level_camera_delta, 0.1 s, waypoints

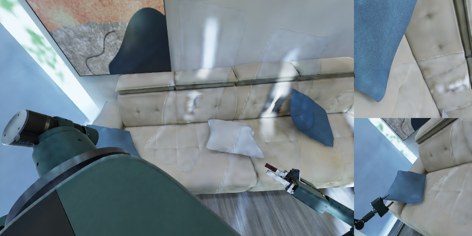R 348 535 173, -74 4 67, 52 68 52, 85. L -507 796 284, 2 27 96, 37 -90 24, 85. Base. Head 40 49. Camera 1015, -5 74 67, 100 7 0

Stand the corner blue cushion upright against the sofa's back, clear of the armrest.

R499500500500500500501 L415476462486512506501 B500500500 E499500
